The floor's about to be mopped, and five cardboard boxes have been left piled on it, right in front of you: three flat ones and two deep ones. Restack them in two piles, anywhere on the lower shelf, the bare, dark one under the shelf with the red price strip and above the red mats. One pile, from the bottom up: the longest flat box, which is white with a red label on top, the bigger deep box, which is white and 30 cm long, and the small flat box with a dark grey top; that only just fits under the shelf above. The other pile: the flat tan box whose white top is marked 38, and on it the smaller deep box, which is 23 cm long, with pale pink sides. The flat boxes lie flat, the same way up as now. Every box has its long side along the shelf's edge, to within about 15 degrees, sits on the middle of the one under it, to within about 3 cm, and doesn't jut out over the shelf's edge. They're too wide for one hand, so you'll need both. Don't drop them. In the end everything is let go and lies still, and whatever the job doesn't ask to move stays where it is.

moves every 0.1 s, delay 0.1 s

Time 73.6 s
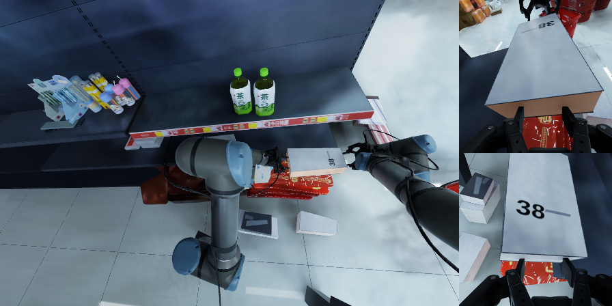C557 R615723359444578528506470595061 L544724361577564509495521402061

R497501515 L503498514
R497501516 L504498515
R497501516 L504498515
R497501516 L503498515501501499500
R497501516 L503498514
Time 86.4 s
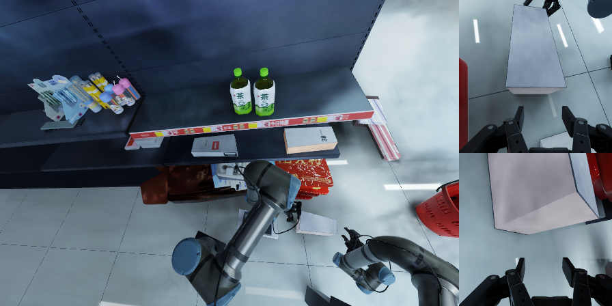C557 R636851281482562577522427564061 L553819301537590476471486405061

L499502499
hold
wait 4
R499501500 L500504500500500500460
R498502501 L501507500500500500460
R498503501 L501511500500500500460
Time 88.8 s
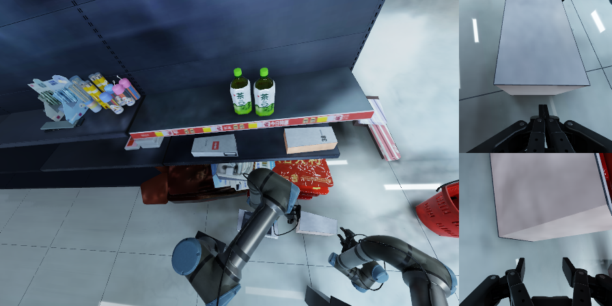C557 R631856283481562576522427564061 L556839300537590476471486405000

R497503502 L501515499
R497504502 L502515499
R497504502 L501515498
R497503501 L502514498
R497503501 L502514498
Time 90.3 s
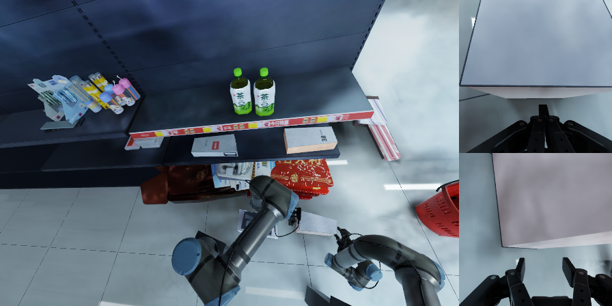C557 R627860284481562576522427564061 L559854299537590476471486405000

R498501502 L503505499
R498501501 L503504498
R498501501 L502504499
R498500501 L502503498
R498500502 L502503499
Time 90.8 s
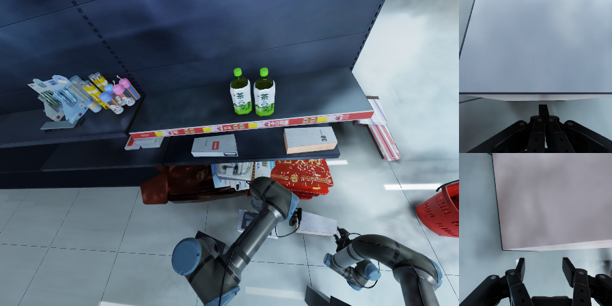C557 R626860284481562576522427564061 L560856299537590476471486405000

R498501501 L502503499
R498501500 L501502499
R499500501 L502501499
R498500501 L502500499
R498500501 L502500499
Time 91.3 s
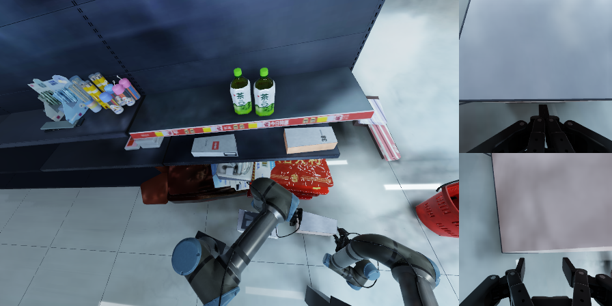C557 R625860285481562577522427564061 L561857299537590476471486405000

R498500501 L502500499
R498500501 L503500499
R498500501 L503500500
R498501500 L502500499
R498501500 L503500499
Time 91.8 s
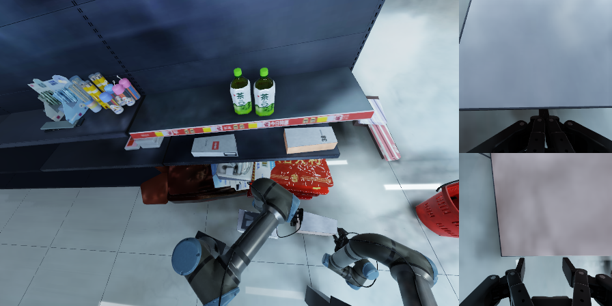C557 R623860285481562577522427564061 L562857299537590476471486405000

R498500500 L503500499
L502500499
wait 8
R498500501 L502499500
R497500501 L503499500
R497500501 L503499500
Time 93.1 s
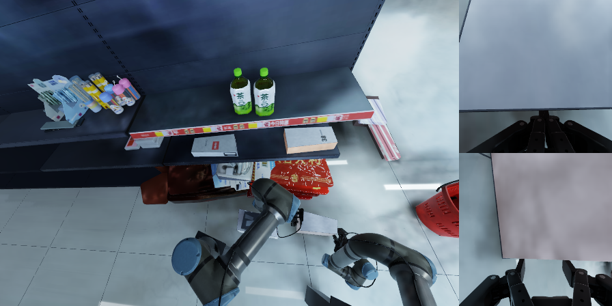C557 R623860285482562577522427564061 L563857298537590476471486405000

R496500501 L504498500
R496495501 L504493500
R496491501 L504489500
R495480502 L503478501
R495472504 L503471503
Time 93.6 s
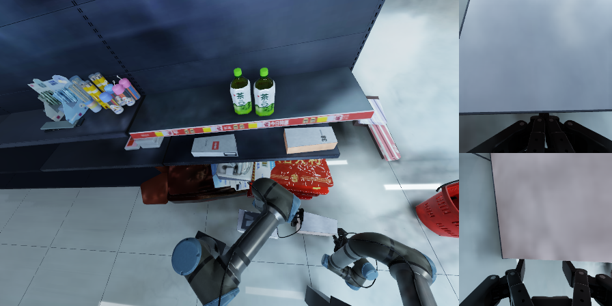C557 R623859285482562576522427565061 L562855298536590475472485405000

R493465505 L501464505502500497500
R492464506501500501500 L499462506503500496500
R490464507 L497461507503501495500
R489464508 L497461508502501495500
R489464509500499501500 L496463508502501495500
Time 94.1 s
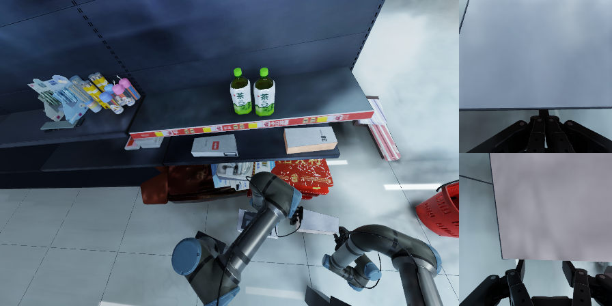C557 R620844286483562577523427564061 L560841300539589478471489405000

R488464509 L495462508503500495500
R487464509501498502500 L494463508503501494500
R486464509 L493463509503501494500
R486464510 L493464510503501494500
R486465510 L493464509503501494500
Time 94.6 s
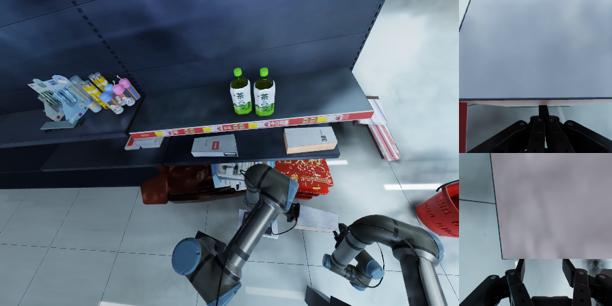C557 R615829289481562576524427564061 L555826303545587481470494405000

R487465510500499501500 L493464509503501494500
R486465510 L492464509503501494500
R487469510 L493468509503500494500
R489473509501499501500 L495472508503501495500
R492481507 L498480506502501496500
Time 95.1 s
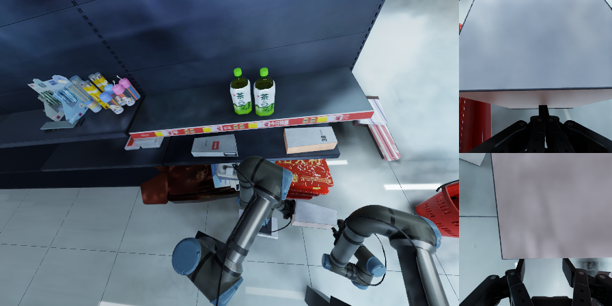C557 R610814292480562576524428565061 L550812307551585484469501405000

R494485506 L499484504501501497500
R495492504 L501492502
R497495503 L502494501
R498497503 L503497500
R498497502 L503497500
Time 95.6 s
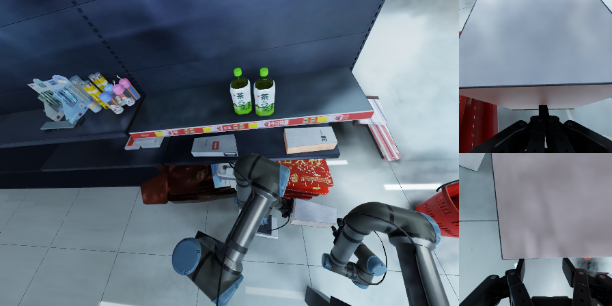C557 R608810294480562576524428565061 L549807308553583485469503405000

R498497502 L503497500
R498498502 L503497500
R498498502 L503497500
R498498502 L503497500
R496494504 L502493501
R495490505 L501490502501500498500
R491481507501499501500 L497481504502501496500
R489475509 L495475506503501494500
R486467512501498502500 L492467509503501493500
R486464513 L491464511503501493500
R485461514501498502500 L490461512503501493500
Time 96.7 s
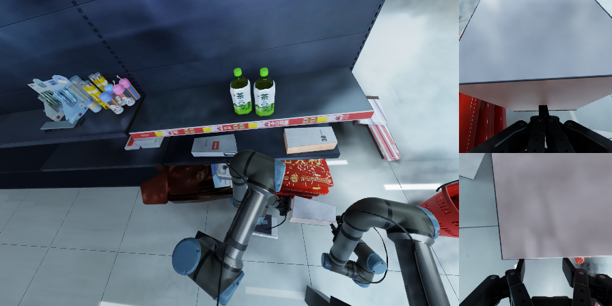C557 R605801296478561576525428565061 L545798311558581488469508405000

R485461514 L490462512504501493500
R485461515501498501500 L491462512504501493500
R485462515501497501500 L491463512503501493500
R486462516501497502500 L491462512503501492500
R486462516501497502500 L491462512503501492500
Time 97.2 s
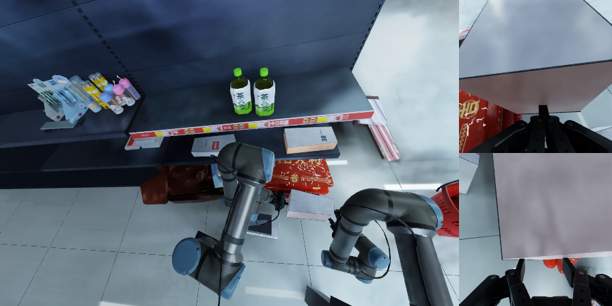C557 R599785302476561576524428565061 L540782317565575491469516406000

R487462517501498502500 L492462513504501492500
R487462517501497501500 L492462513503501493500
R488462518500497501500 L493463513503501493500
R489462519500497501500 L494462513502501493500
R491464518501497502500 L496465513502501493500
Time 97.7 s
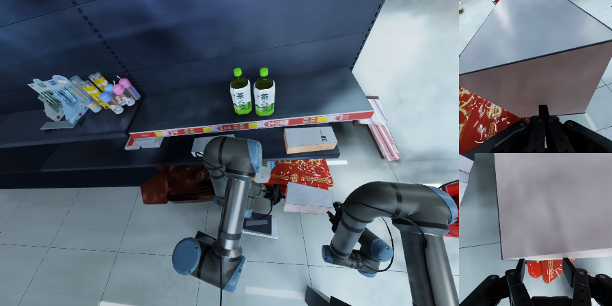C557 R594768309472560575524429566061 L535766323573568494471524407000

R492466517501497502500 L496467511502500493500
R493474513501497502500 L498476508502500495500
R495481510 L499482505501500496500
R496491506 L501491502
R497494503 L501495499
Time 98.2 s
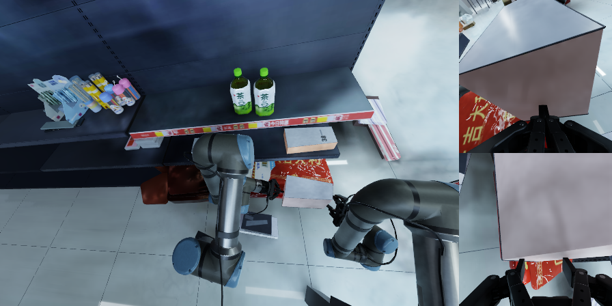C557 R593757315469560574523429567061 L534755328578562496473528408000

R497497502 L502498498
R497497502 L502498498
R497497502 L502498499
R497497502 L502498499
R497497502 L502498499
R497497502 L502498498
R497493504 L501494500
R496490506501498500500 L501490502501501498500
R496480512501497501500 L500481506501500496500
R495474516500496501500 L500475509501500495500
R496466520500496502500 L501467512501500494500
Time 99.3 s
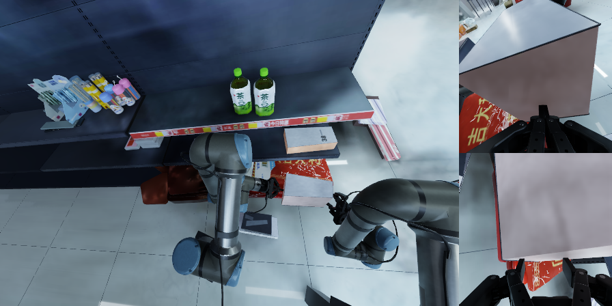C557 R592753317468560573522429567061 L533751330580560497474530408000

R497465522501495501500 L501466513502500493500
R498463523501495502500 L502464513502499493500
R498463525501494502500 L503465514502499493500
R500463525501494502500 L504464514501499493500
R500464526501494501500 L505465514501499493500
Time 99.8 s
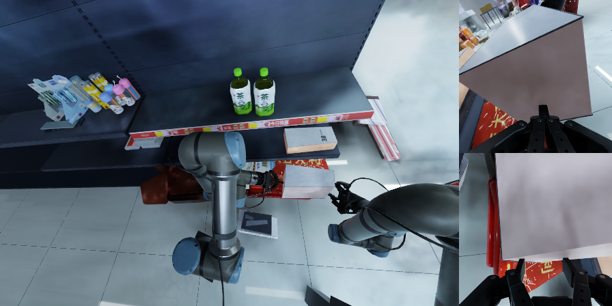C557 R592739327462560571519430569061 L533736337585552500478535409000

R501464526501494501500 L506465514501498493500
R502464526501494502500 L507465515501498493500
R502463526501493502500 L507465514501498493500
R502464527501493502500 L508465514502498493500
R503464527500493502500 L508466514502498494500
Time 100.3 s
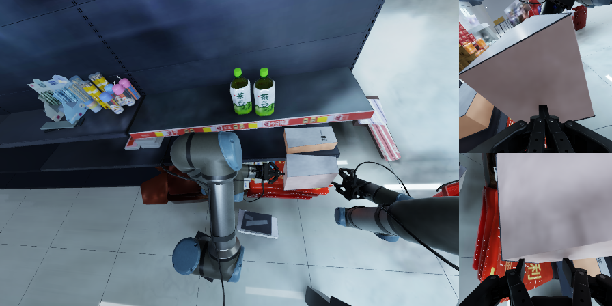C557 R595724338455559567514430570061 L535721344590544504485538409000

R503464527500493502500 L509465514502498493500
R503463526501493502500 L509465513501498494500
R503464527501493502500 L509466513501498493500
R502467524501493502500 L509468511501499494500
R501469522500493502500 L508470510502499494500
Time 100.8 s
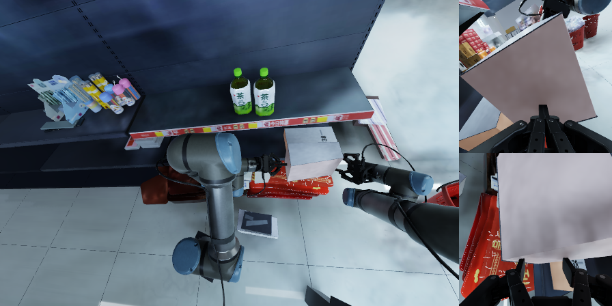C557 R598710350448558562509431572061 L538707351593535508493540409000

R499476515501495501500 L506478506501499496500
R498482511501496501500 L505484504
R497490505 L504492500
R497493503 L503494499
R496495501 L502498498
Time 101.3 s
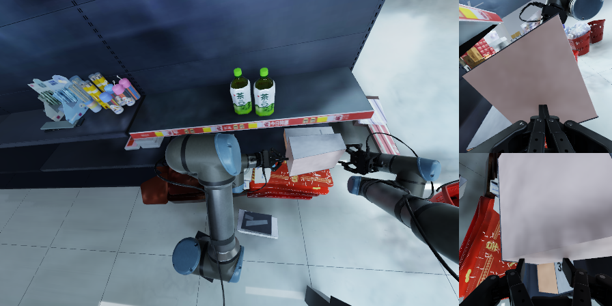C557 R599703356444558560506431572061 L540700354595531510497541409000

R496495501 L502498498
R496495501 L502498498
R496496501 L502498498
R496496501 L502498498
R496496501 L502498498
R497494504 L503497501
R498493508 L504496505
R498494511 L505497508
R498496511 L505498508500500500500
R499497512 L505499510
R499497514 L505499511500500501500
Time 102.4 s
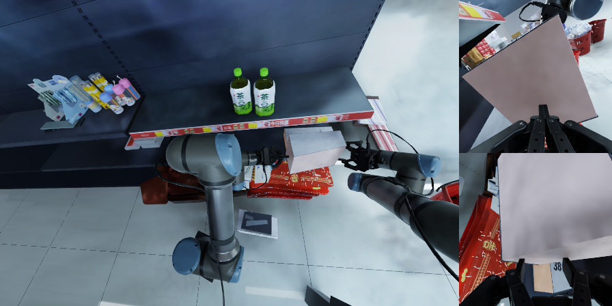C557 R600702359444558560506431572061 L541699358595531511497542409000

R499497515 L506499513
R499498515501498502500 L506499512
R499498515 L506498513500500501500
R499498515 L506499512
R500497515 L506499512
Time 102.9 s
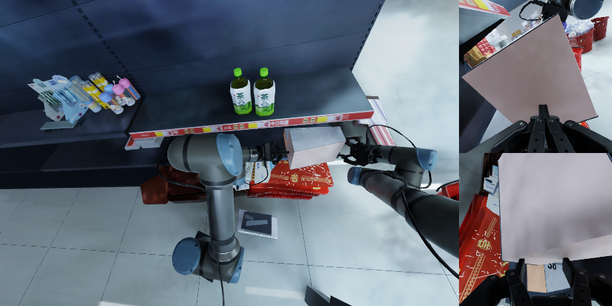C557 R602702366443557560506431572061 L543699364594532511497541409000

R499497515 L506498512
R499497515 L506499511500500501500
R499497515 L506499512
R499498515 L506500512
R499498515501498501500 L506499512
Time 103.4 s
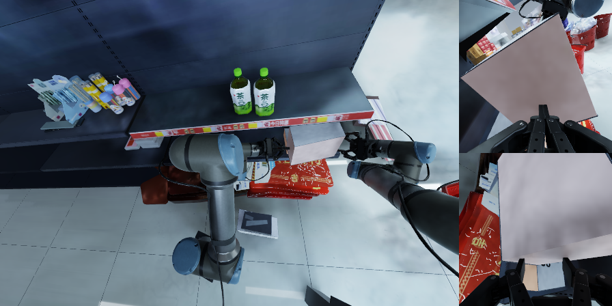C557 R604701373443557560506431572061 L544699371593533512497541409000

R499498515 L506500512
R499497515 L507499512
R500497515 L507499512500500501500
R500498515 L507499512
R500498515 L507500511
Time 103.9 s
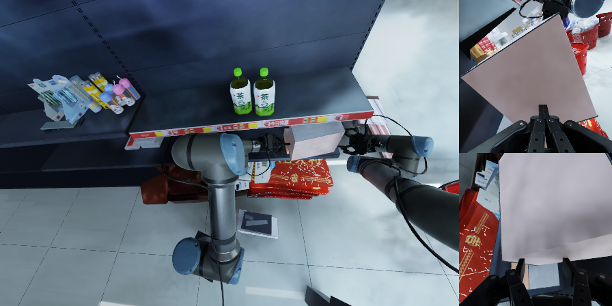C557 R606702379442556559506430571061 L546699378593534513497541409000

R500498514 L507499512
R500498514501499502500 L507500511
R499497515 L507499512
R499498515 L507500511500500501500
R500497515 L507500512
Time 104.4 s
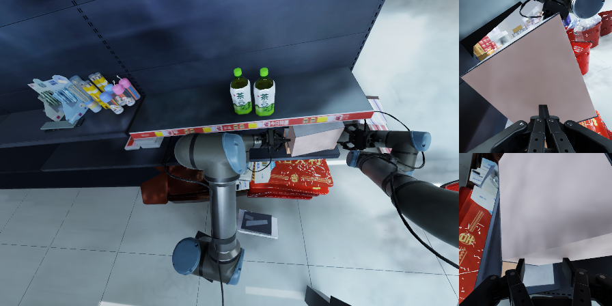C557 R608702386442555560506430571061 L548699384593535513497541409000

R500498515 L507500511
R500497515 L507500512
R499498515 L507500511
R500498515 L508500511
R500498515501498501500 L508500511
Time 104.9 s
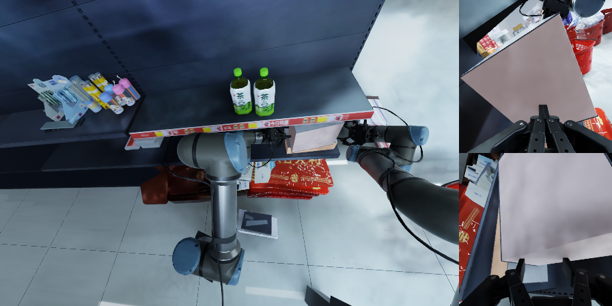C557 R610702392442555560506430571061 L550699391593535513497542409000

R499498515 L507500512
R499498515 L507500511
R498498514 L507500511
R497498510 L506500506
R497497509 L505500506
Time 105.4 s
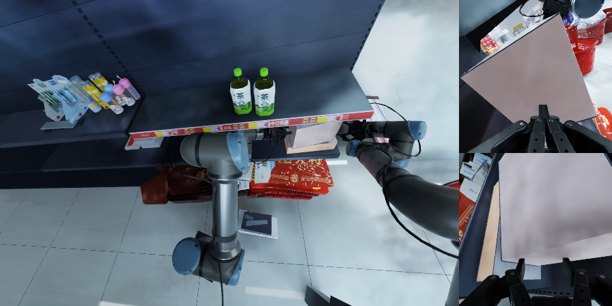C557 R611702399441555559506429571061 L552700397593535513497541409000

R496498509 L505500505
R496498511 L505500507
R496498510 L504500506
R495498509 L504500505
R495498508 L503500505
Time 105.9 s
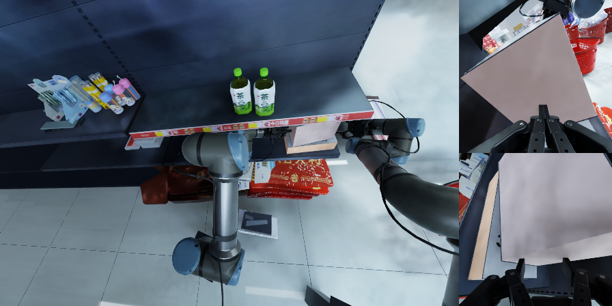C557 R612703402441555559506429571061 L553700400593535513497541409000

R494499508 L503501504
R494498506 L503500502
R494499504 L503501501
R494500504 L503502501
R494501505 L503503501
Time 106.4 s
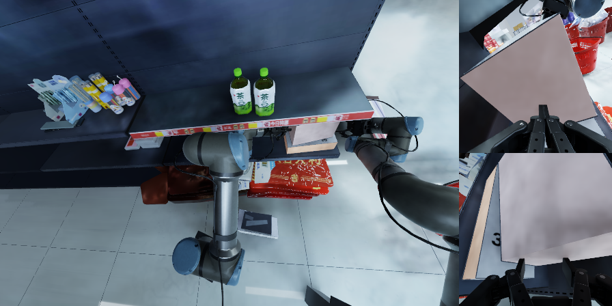C557 R613703405441555559506429571061 L553701403593535513497541409000

R494501505 L502502501
R494500504 L502502500
R494500503 L502502500
R494500503 L503501500
R494499503 L503501499
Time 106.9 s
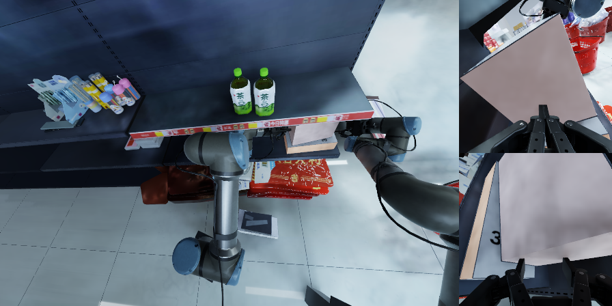C557 R613705406441555559506430571061 L553702404593536513497541409000

R494499502 L503501499
R494500501 L503502498
R494500501 L503501498
R494501502 L502501498
R494500502 L502501498
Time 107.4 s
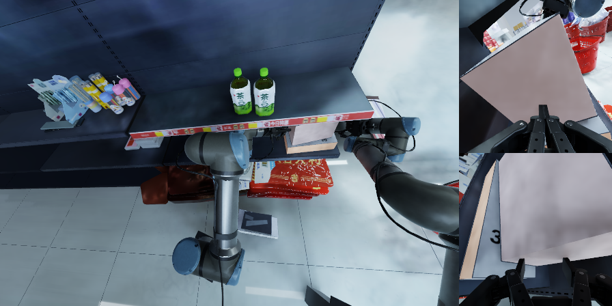C557 R613706406441555559506430571061 L553703404593536513497541409000

R494500502 L503502498
R494499501 L503501498
R494500501 L503501498
R494501501 L503501498
R494501501 L503501498
